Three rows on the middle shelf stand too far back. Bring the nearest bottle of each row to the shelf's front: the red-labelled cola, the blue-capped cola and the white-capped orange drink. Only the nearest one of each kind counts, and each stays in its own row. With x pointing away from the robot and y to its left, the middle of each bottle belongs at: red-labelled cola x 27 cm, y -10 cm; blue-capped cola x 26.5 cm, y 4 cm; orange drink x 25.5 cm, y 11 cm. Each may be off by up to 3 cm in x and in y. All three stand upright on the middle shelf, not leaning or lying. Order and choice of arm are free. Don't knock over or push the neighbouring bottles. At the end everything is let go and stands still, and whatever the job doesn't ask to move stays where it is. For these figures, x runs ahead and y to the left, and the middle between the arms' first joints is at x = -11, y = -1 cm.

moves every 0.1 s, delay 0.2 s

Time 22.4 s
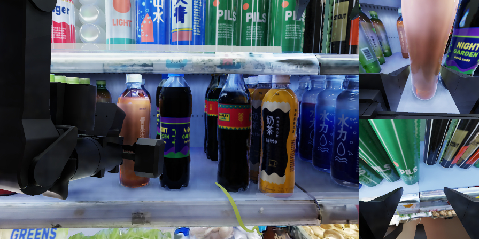C508 R562472365503562578600501495087 L478534377528516595596501471059

L499504498
L499502501
hold
hold
hold
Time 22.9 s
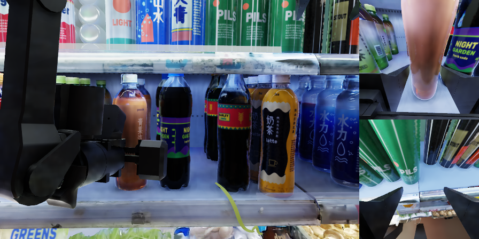C508 R562472365503562578600501495087 L477534375520515597598501480059

hold
L500501500500500500514
L500501500500500500514
L499500500500500500511
hold
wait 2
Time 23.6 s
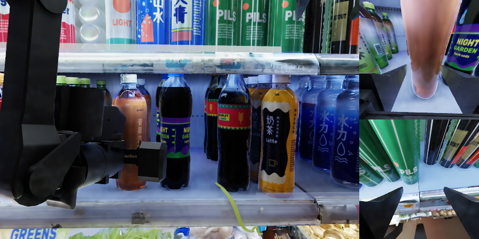C508 R562472365503562578600501495087 L477535375520516597598501480071

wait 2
L499500492499500500500
L498499484
L496498476497501501500
L495496472496502501500
L495496476496503501500
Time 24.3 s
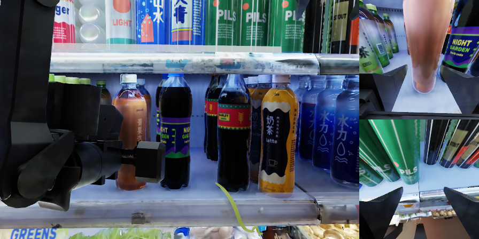C508 R562472365503562578600501495087 L476534371520517596598501479071

L497497483496503501500
L498499491498502500500
L500500497
hold
hold
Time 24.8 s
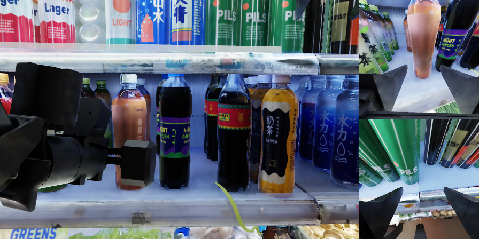C508 R562472365503562578600501495087 L474532362523523595597501476071

hold
hold
hold
hold
hold
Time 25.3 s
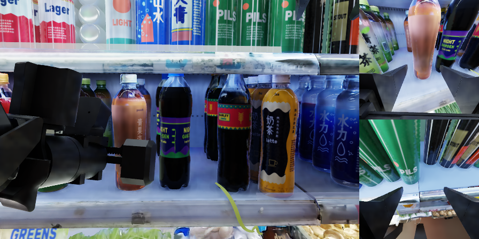C508 R562472365503562578600501495087 L474532362524522595597501476071

hold
hold
hold
hold
hold
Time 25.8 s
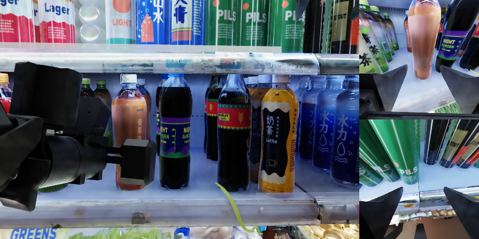C508 R562472365503562578600501495087 L474532362524522595597501476071

hold
hold
hold
hold
hold
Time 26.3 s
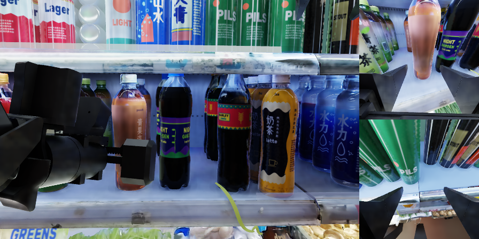C508 R562472365503562578600501495087 L474532362524522595597501476071

done
